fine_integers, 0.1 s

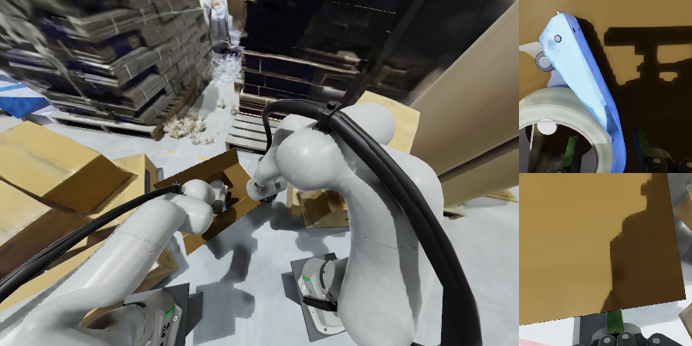R 387 -202 337, -27 -15 -95, 44 -90 1, 0. L 525 103 50, -1 0 -100, 45 -89 -1, 52. Camera 78 -4 1163, 54 -17 -82, -17 -98 9
38663,-20199,33661,29420,6874,-4643,3,52465,10259,4967,-30527,-7251,141,5248

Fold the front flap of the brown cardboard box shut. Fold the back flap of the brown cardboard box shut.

38666,-20208,33657,29417,6872,-4642,4,52466,10202,6032,-30543,-7236,142,5176
